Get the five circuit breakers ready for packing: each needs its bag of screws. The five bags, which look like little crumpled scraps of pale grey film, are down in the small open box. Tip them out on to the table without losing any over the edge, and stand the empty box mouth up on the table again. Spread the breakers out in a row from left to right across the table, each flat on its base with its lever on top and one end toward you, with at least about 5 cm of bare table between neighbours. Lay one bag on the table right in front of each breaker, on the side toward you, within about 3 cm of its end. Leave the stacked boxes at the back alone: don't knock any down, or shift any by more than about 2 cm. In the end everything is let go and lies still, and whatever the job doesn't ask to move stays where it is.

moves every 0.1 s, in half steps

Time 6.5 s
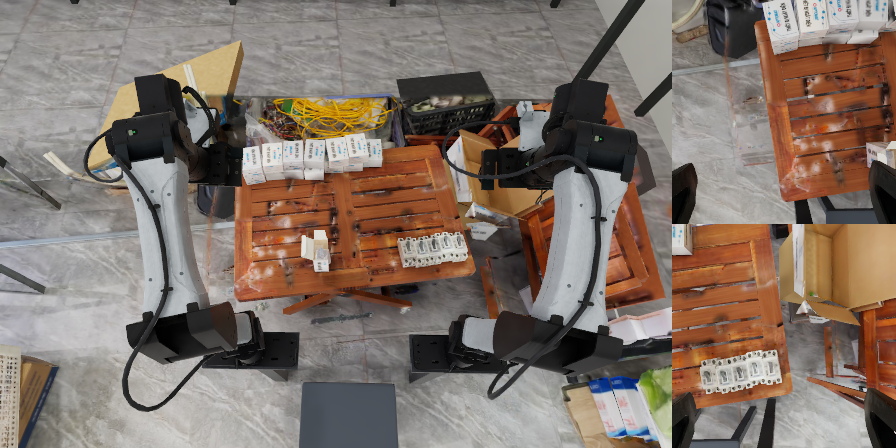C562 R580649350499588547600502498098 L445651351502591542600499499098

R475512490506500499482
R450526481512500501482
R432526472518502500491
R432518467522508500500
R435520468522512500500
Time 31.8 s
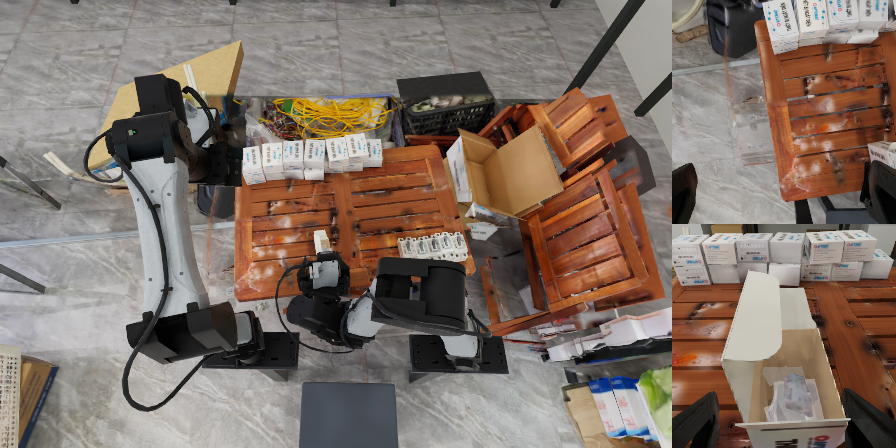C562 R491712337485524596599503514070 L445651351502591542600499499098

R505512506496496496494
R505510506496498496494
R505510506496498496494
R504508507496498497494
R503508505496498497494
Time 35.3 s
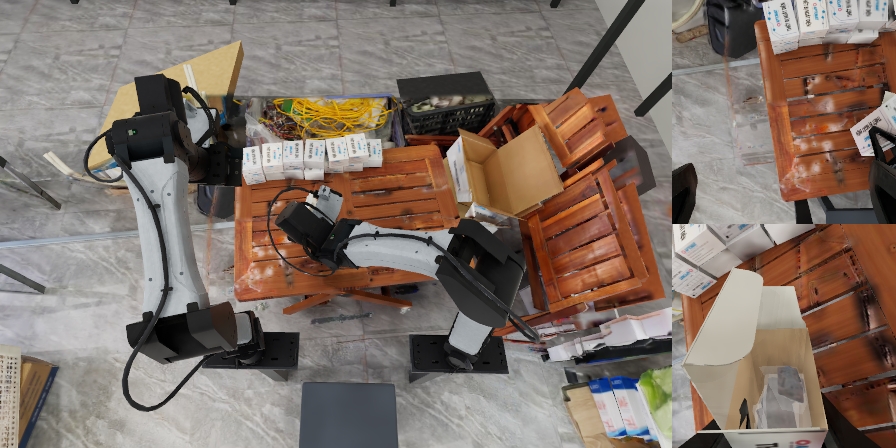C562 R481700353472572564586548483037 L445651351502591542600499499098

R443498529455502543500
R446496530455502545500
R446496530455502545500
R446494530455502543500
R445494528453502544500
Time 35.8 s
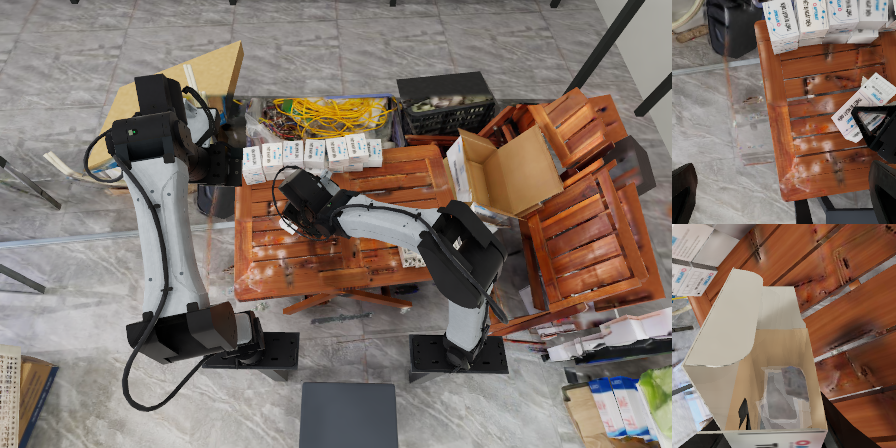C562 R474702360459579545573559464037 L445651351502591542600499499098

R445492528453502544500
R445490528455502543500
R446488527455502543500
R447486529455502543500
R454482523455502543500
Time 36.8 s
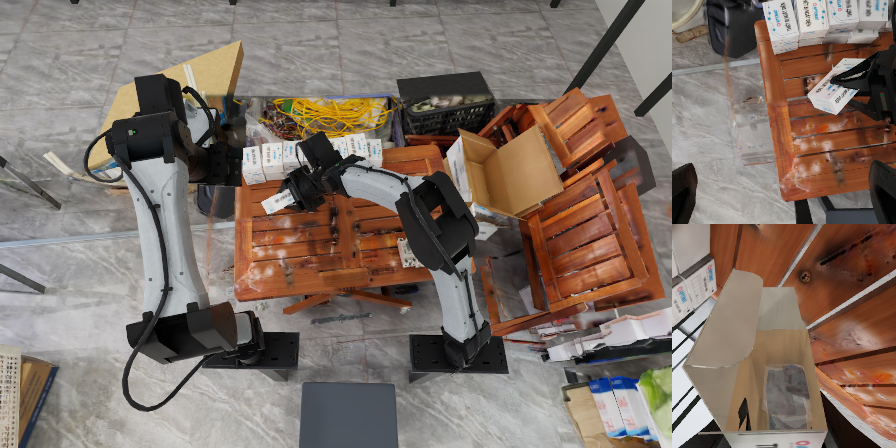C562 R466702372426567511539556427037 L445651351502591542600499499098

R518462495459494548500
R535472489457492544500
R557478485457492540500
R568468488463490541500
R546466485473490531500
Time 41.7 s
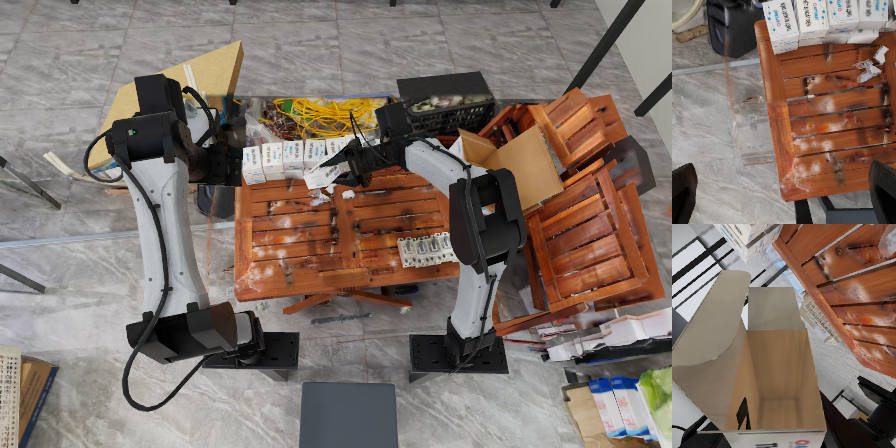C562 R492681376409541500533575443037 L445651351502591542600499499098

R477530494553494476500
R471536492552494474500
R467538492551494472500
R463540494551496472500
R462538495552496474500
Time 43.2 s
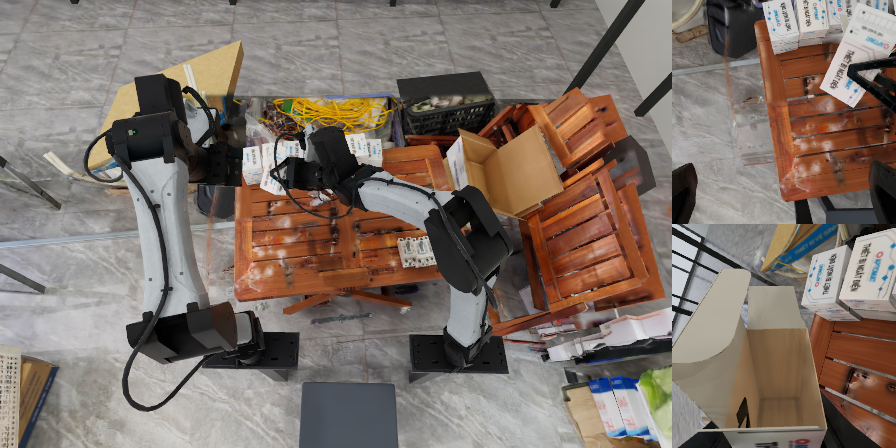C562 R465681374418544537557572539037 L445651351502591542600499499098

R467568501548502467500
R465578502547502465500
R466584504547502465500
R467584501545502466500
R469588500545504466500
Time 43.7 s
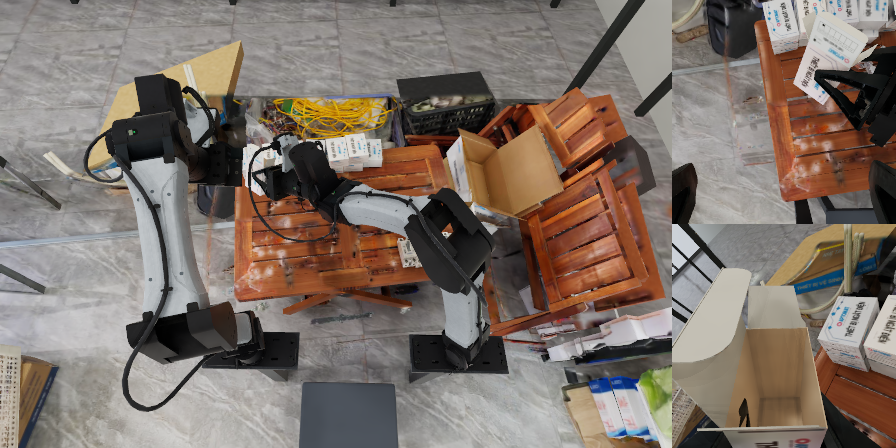C562 R455681375420536549561549563037 L445651351502591542600499499098

R470594499547504465500
R481622498546504463500
R493642499542504463500
R504640498528506466500
R511634495520506468500
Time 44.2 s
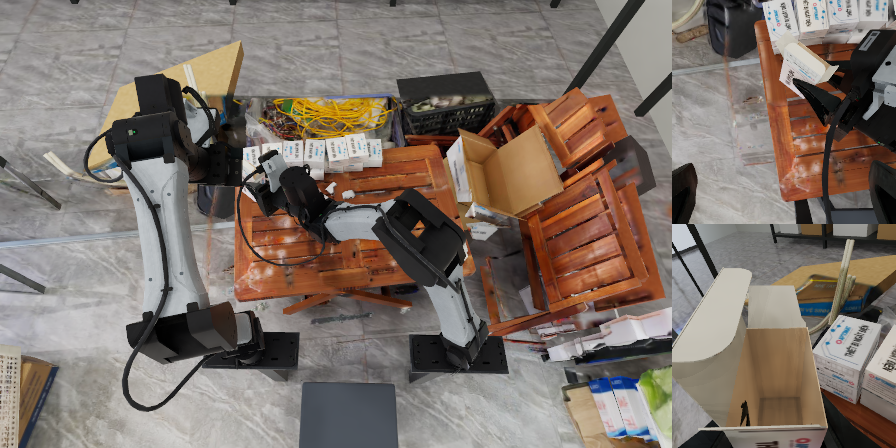C562 R450692376423527558563522575037 L445651351502591542600499499098

R510612493516504474500
R510606493513504478500
R510608488509504478500
R512604487505504479500
R511596486502504481500
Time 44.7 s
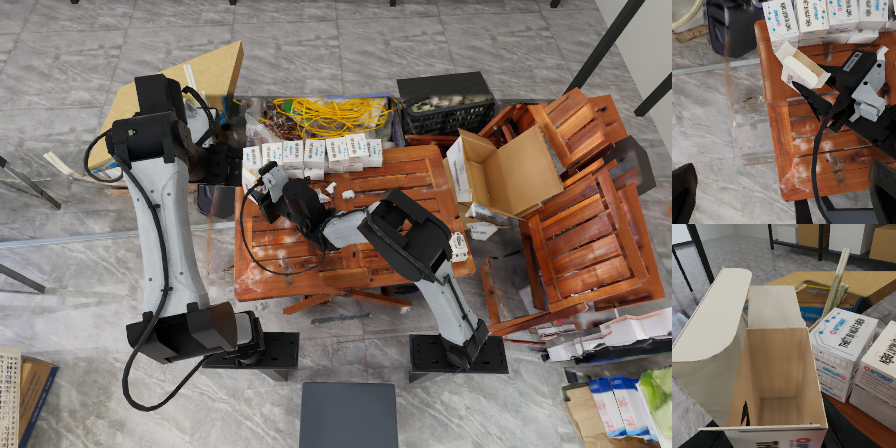C562 R450699377423523560563510577037 L445651351502591542600499499098

R509590487502506481500
R509588487500506482500
R511590486501506484500
R511588486501504484500
R512586485498504483500
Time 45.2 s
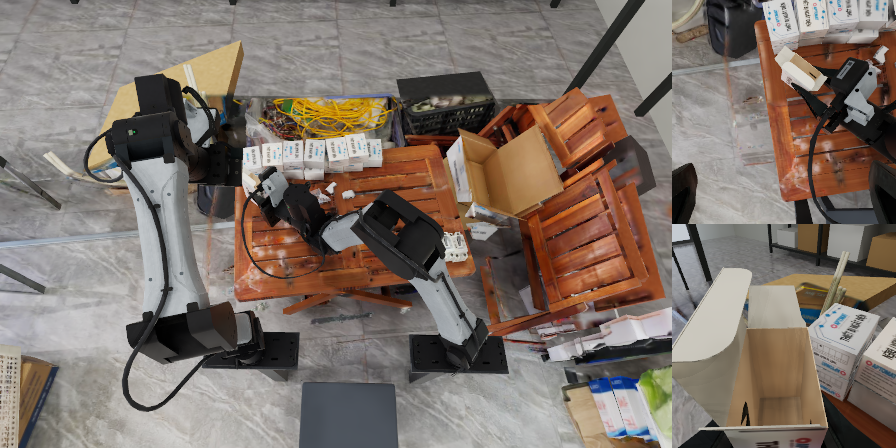C562 R450703377424522561563505577037 L445651351502591542600499499098

R511578486495506485500
R511570486495506487500
R511568486494506488500
R511570486494506488500
R511570486494506488500
R511570486494506488500
R511570486494506488500
R511570486494506488500
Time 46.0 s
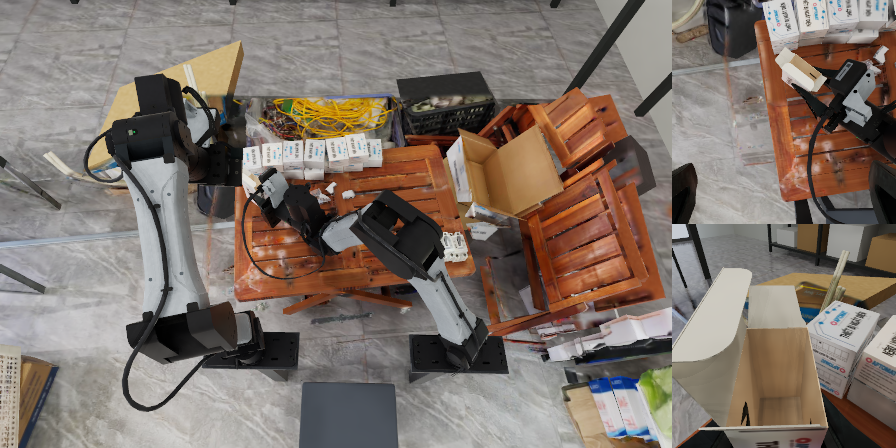C562 R450704377424522561563504577037 L445651351502591542600499499098

R511572486494506488500
R509562487494504488500
R508534494496504493500
R504512498
R504512498
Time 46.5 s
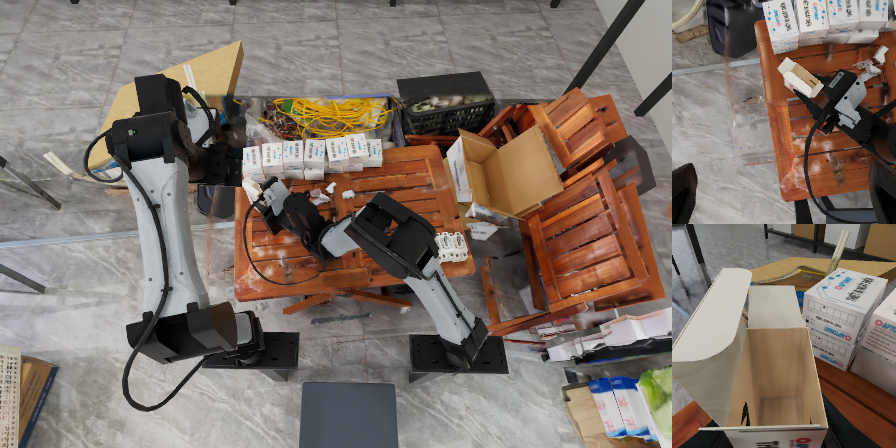C562 R451711375426527562565503576037 L445651351502591542600499499098

R504510498
R503510496
R503510496
R503510496
R503510496
R503512496
R503510496
R501508497
R501508497
R501508497
R501508497
R502514499
R502520499
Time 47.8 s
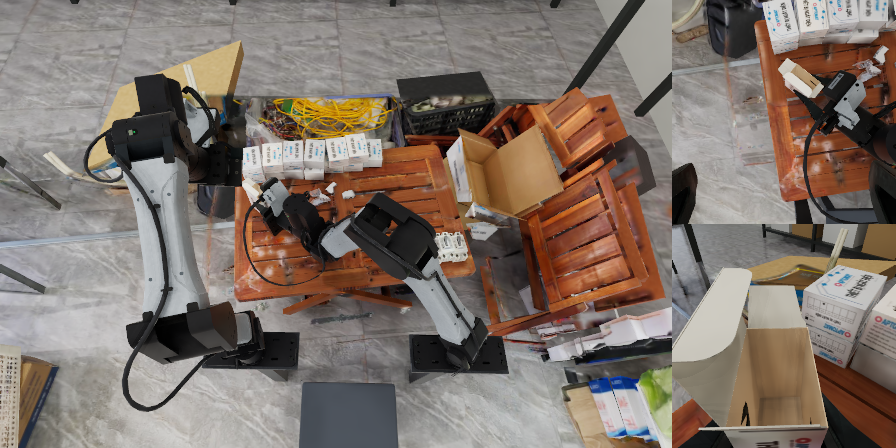C562 R451711375427527562565503576037 L445651351502591542600499499098

R502522499
R502522499
R502524499
R502528499
R502532499
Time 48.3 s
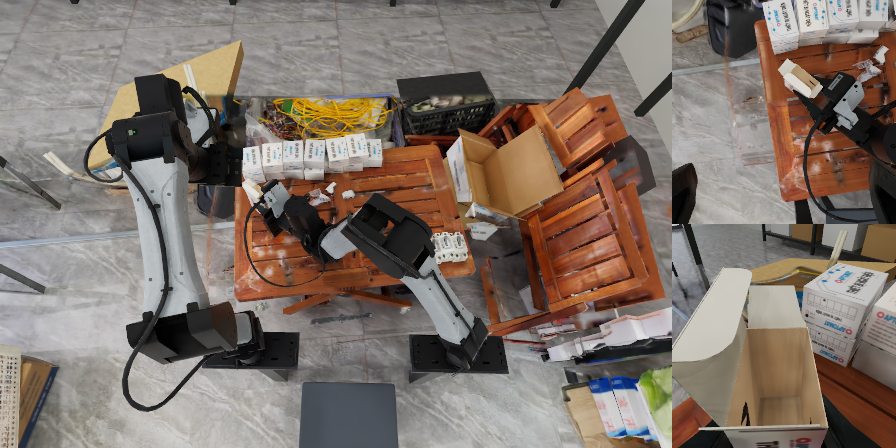C562 R451712375426525563565503576037 L445651351502591542600499499098

R504538498
R500500500500500500500
hold
hold
hold
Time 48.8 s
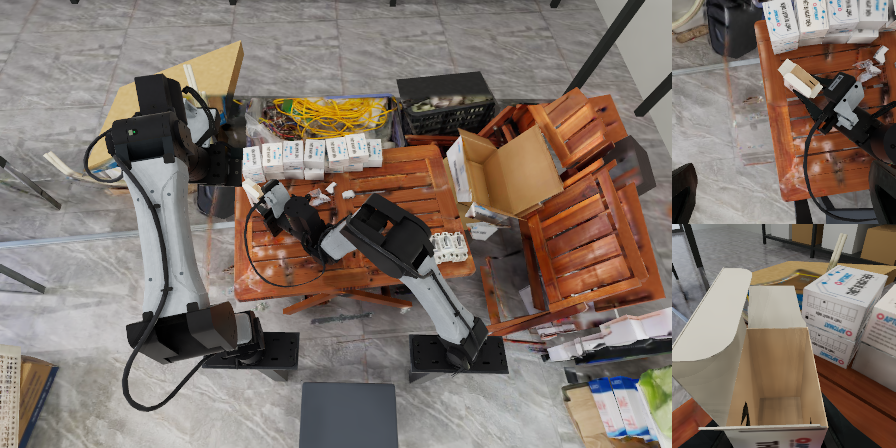C562 R451712375426524563565503576037 L445651351502591542600499499098

R500502500500500500540
R500502500500500500540
R500500500500500500524
R500500500500500500505
hold
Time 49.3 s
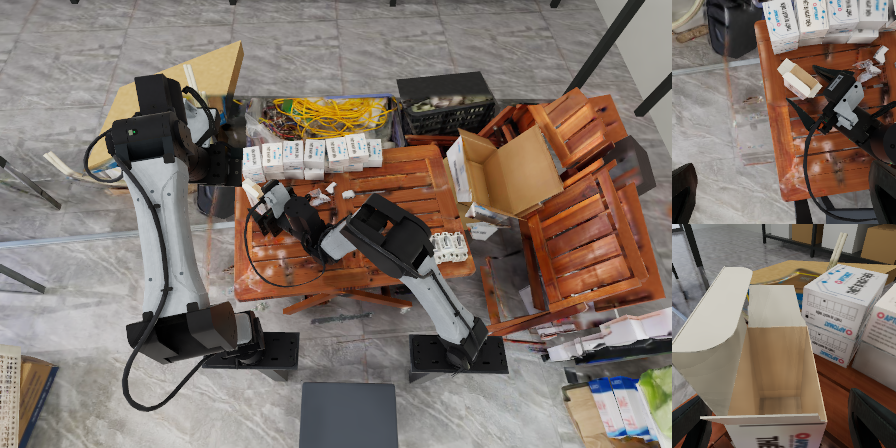C562 R451712375426524563565503576079 L445651351502591542600499499098

hold
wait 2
R522494482
R544486462
R557468449
R533434468507500510500
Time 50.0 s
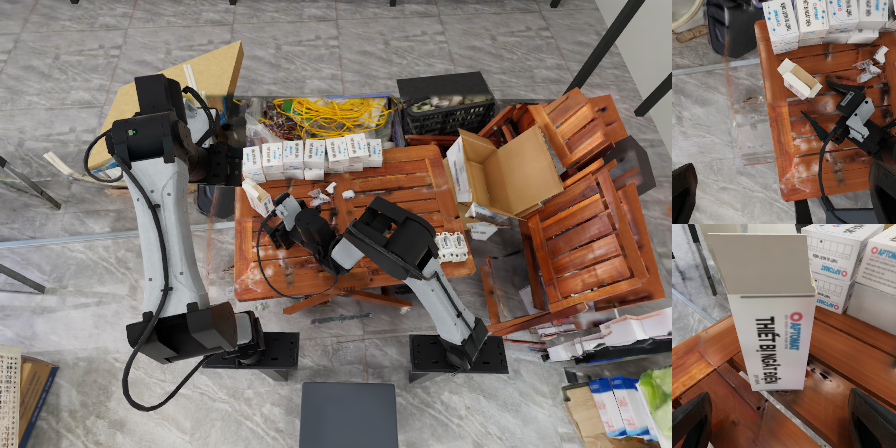C562 R459718368428531561565502576079 L445651351502591542600499499098

R532400470510498511500
R545390461506498508500
R553372458506494504500
R545358464505492502500
R551382472504484494519
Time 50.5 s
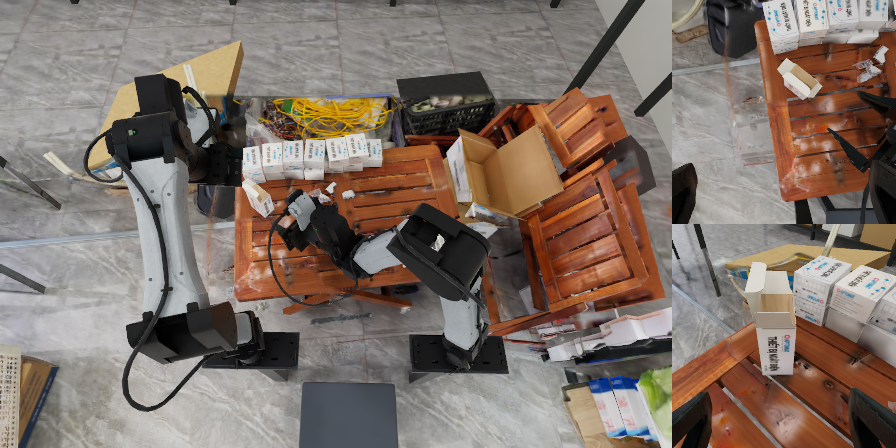C562 R469701359428534560564501577084 L445651351502591542600499499098

R563412475501478488519
R550446484503480492509
R554466486502476490500
R563484482498472483500
R561484483499474485500
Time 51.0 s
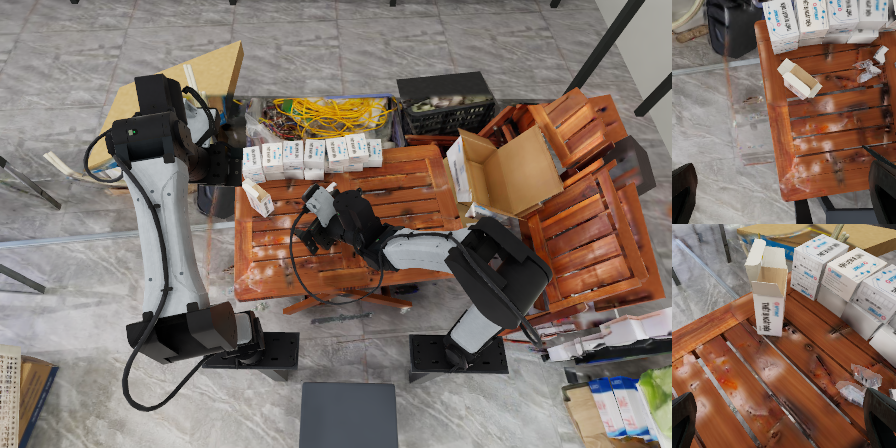C562 R483697356428548550556497583097 L445651351502591542600499499098

R558470482503470487500
R563476477499466485500
R556476483500470487500
R554470484504468489500
R559470484504464487500
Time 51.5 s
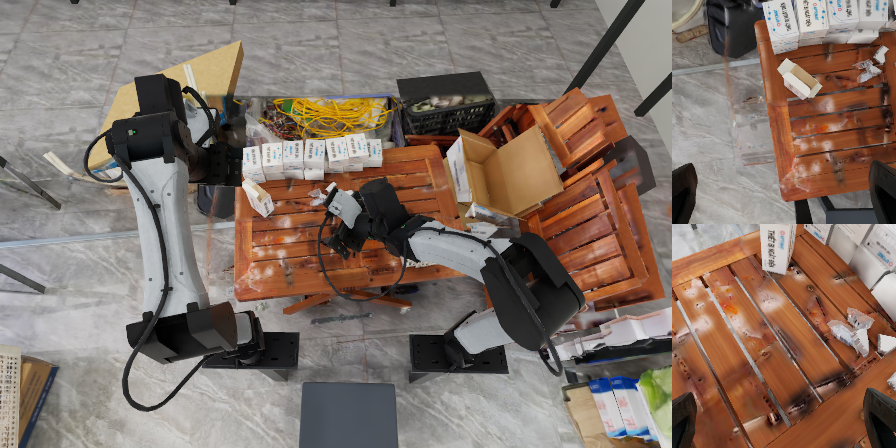C562 R500702350432566533543498590097 L445651351502591542600499499098

R548460494507468492500
R545448500512466494500
R551448499512464492500
R547450503512468494500
R546450506514466493500
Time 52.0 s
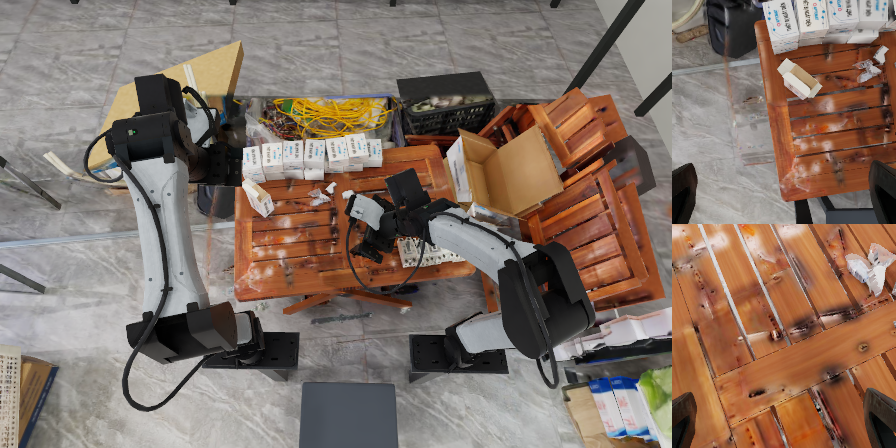C562 R515703345440578517527500596097 L445651351502591542600499499098

R554454504513464491500
R547458510514470493500
R550464510514468493500
R559470506510466488500
R555476510510470488500
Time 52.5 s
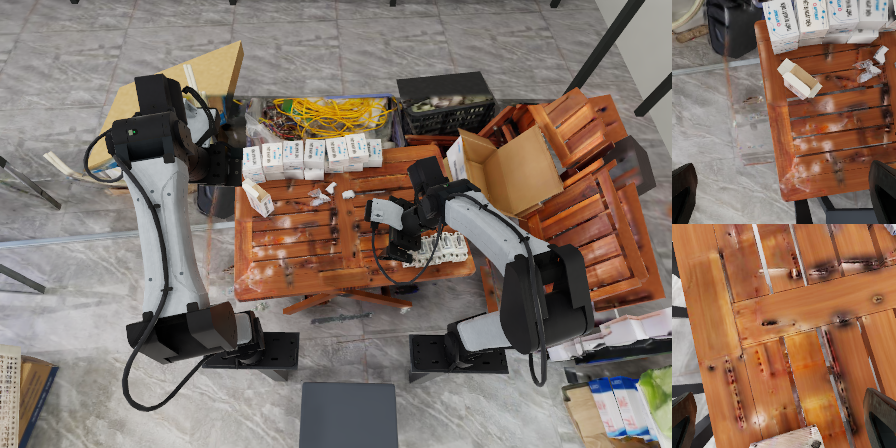C562 R529701341449586503511503599097 L445651351502591542600499499098

R556482514511468486500
R562488511509470482500
R560492512507474483500
R540506518509478487500
R523514520511482490500
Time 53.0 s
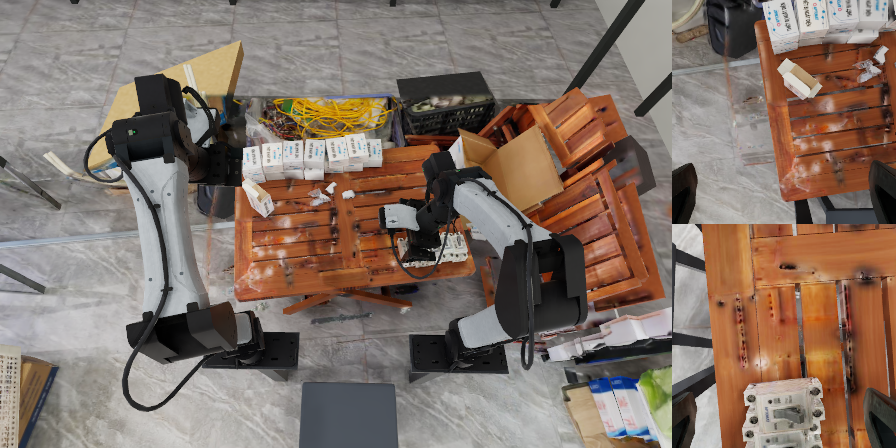C562 R540703340460591494495504600097 L445651351502591542600499499098

R514518518507486492500
R512518514505490493500
R507518514504492496500
R505516511503494496500
R505516506
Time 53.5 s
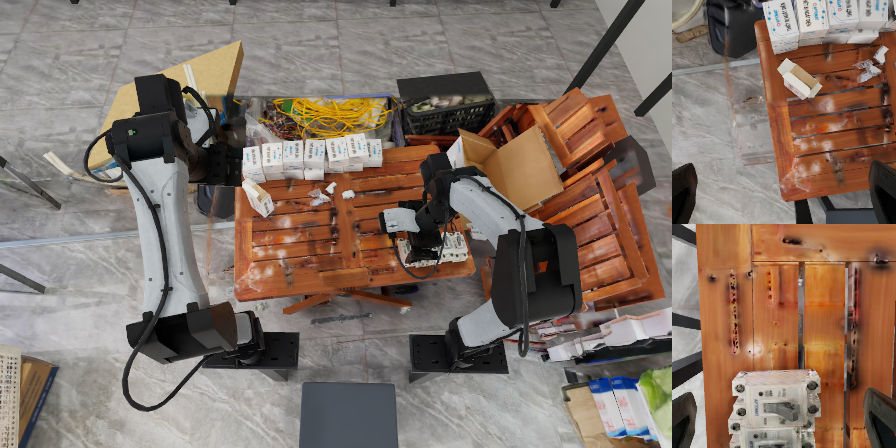C562 R542707341466594493489504599097 L445651351502591542600499499098

R504516504501496497500
R504518503499496498500
R504514503
R501510502
R499504503
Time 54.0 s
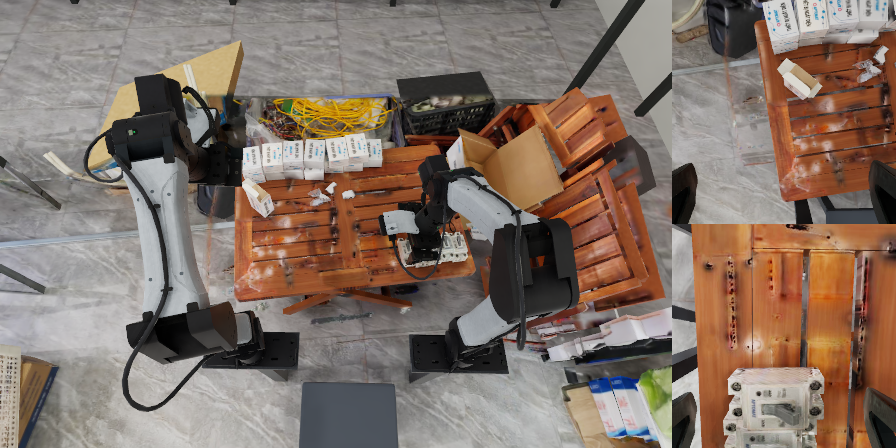C562 R543710341468594491487505599097 L445651351502591542600499499098

R500502504
hold
hold
R497500504
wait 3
R507518496
R515536490
R515542486
R513538491
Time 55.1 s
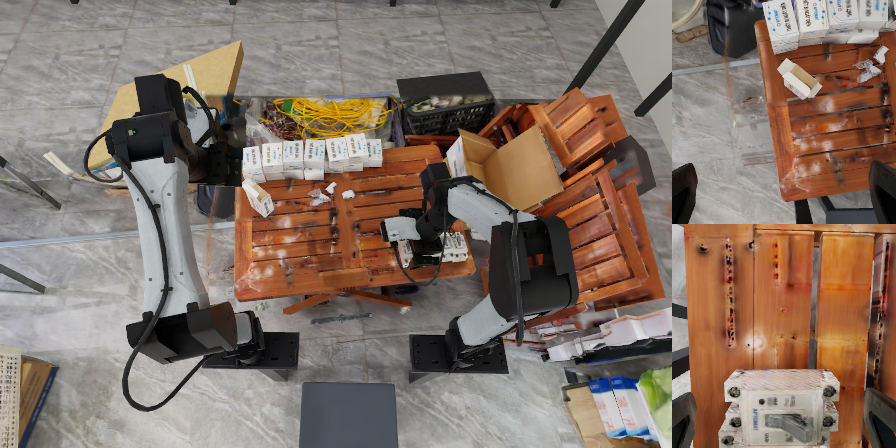C562 R544715340468594492486504599097 L445651351502591542600499499098

R505530497
R503524501
R501518502
R500516504
R499512503
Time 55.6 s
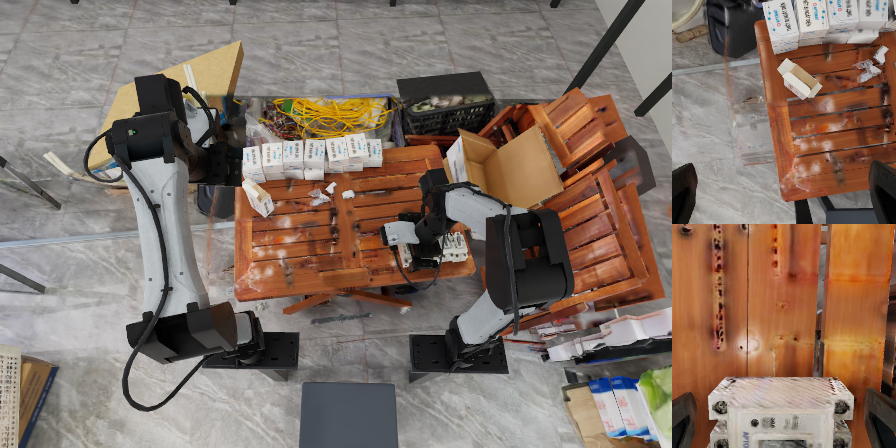C562 R545720340468594492485504599097 L445651351502591542600499499098

R499510503
R501504502499502503495
R500502500499502503495
R500500500501502502490
R500500500499502503490
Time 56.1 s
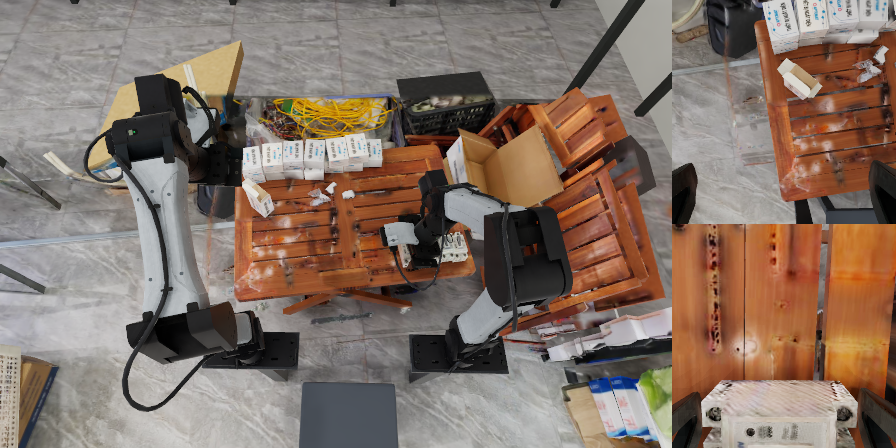C562 R545721340468594491485504599088 L445651351502591542600499499098

R500498500499502503490
R499498503501502502490
R499498503501502502490
R501498502499502503490
R500498500499502503490
